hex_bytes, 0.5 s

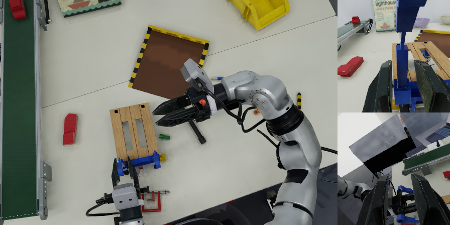R -17 667 229, -95 7 -32, -24 50 83, 25. L -107 851 181, -21 -1 98, 98 1 21, 24. Camera 947, 0 94 34, 100 0 0

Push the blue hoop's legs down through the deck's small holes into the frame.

800800800800800800AEA7FA803803800800800B05
